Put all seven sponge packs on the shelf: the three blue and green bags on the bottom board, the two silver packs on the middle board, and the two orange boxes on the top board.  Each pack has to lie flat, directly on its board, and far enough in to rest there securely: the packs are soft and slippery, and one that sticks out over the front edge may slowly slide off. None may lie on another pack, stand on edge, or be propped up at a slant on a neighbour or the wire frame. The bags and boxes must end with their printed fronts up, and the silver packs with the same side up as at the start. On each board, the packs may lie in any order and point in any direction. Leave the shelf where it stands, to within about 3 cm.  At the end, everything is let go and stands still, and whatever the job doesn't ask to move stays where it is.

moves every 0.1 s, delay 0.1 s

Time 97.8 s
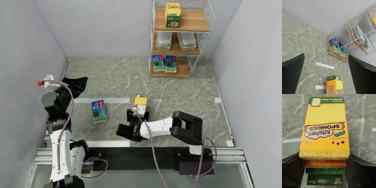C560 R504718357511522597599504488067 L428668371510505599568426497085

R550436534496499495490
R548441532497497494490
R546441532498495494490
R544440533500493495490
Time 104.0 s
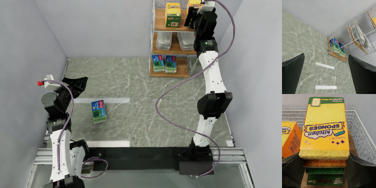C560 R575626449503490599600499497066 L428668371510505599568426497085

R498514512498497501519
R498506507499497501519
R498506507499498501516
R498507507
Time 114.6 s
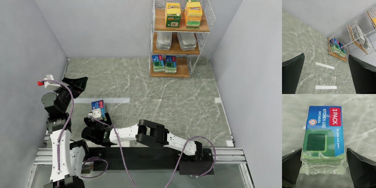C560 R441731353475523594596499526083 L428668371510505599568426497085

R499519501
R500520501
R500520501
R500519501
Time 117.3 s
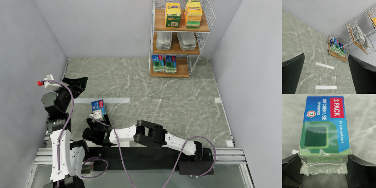C560 R441737353475524594596499526065 L428668371510505599568426497085

R500498500500500500484
R500499500
R501499500
R500493500
R499487499
R502476500
R505465502
R520464508501501500490
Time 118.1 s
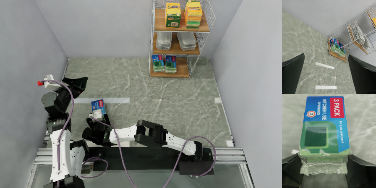C560 R441734353475524594596499526065 L428668371510505599568426497085

R535470514501503499490
R559487523500504496490
R572500530500506496490
R581508533499506496490
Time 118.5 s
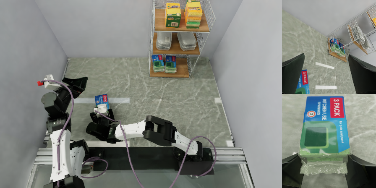C560 R452723357477523595597500523065 L428668371510505599568426497085

R580507533500506499490
R577505531500504501490
R575503530500504502490
R574504529501503502490
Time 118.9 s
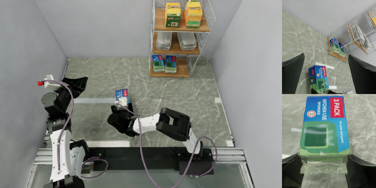C560 R481725367487525596599496514065 L428668371510505599568426497085

R574504530501503503490
R574506529501503502490
R574506529501503502490
R572505528502502502490
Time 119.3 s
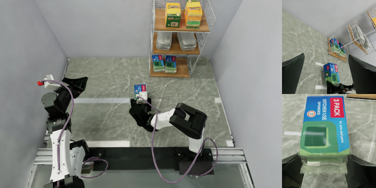C560 R508726377495525597600497505065 L428668371510505599568426497085

R573505527502501502490
R573505526503501501490
R571504526503500501490
R570503526504499501490
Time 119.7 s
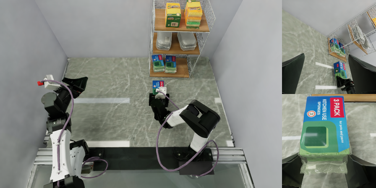C560 R540728387506524597600498494065 L428668371510505599568426497085

R569502526504498501490
R563501524505498501490
R557501522505496501490
R542503518505495500490
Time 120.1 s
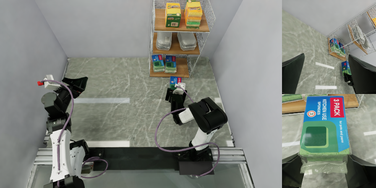C560 R567727395515520597599500484065 L428668371510505599568426497085

R533508513503494499490
R519510508501493499490
R509509505501493499490
R499507502500493499490
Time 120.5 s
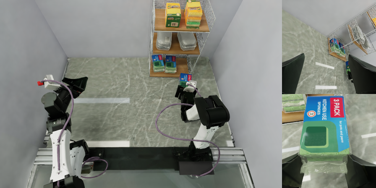C560 R579727399516517597599501484065 L428668371510505599568426497085

R495508501500494499490
R494508500499495499490
R495509499499496499490
R496509499499496499490
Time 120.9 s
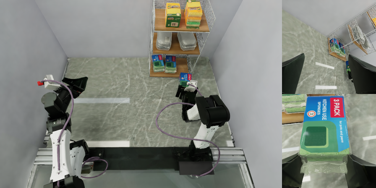C560 R578727400513516598599500486065 L428668371510505599568426497085

R496509499499497499490
R497509498499497500490
R499506498
R499502498
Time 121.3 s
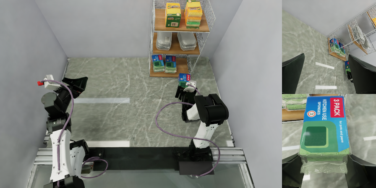C560 R577729400511517598599500489065 L428668371510505599568426497085

hold
hold
hold
hold
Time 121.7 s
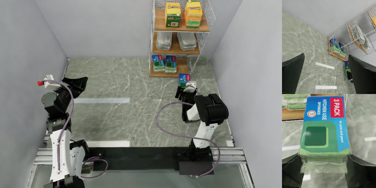C560 R577729399510517598599500490065 L428668371510505599568426497085

R501502505
R503503510499501500490
R505504526
R506502542
R506500555
R506503557
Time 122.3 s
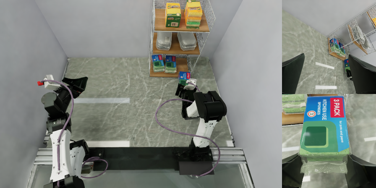C560 R579730407511516598599500489065 L428668371510505599568426497085

R505505557
R505507557497500499490
R501509557496500499490
R498511556496500499490
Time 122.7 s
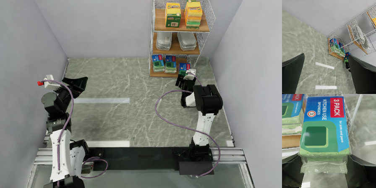C560 R581729426512513598599501488065 L428668371510505599568426497085

R497512550495500500490
R499513544495500500490
R500515530495500500490
R501515519496500500490
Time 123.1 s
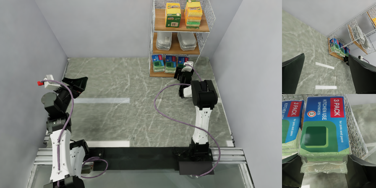C560 R580731441512514598599500488065 L428668371510505599568426497085

R502513509496500500514
R502507505497500500513
R502505504497500500510
R501504503
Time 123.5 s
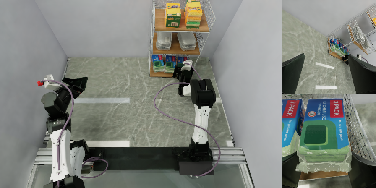C560 R580734444511515598599500488076 L428668371510505599568426497085

R501503504
R501503504
R501503503
R500503501
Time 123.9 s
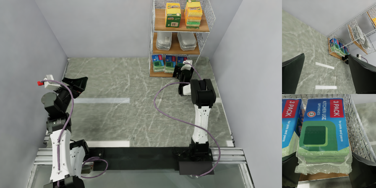C560 R581734445511516598599500488077 L428668371510505599568426497085

R500503500
hold
hold
hold
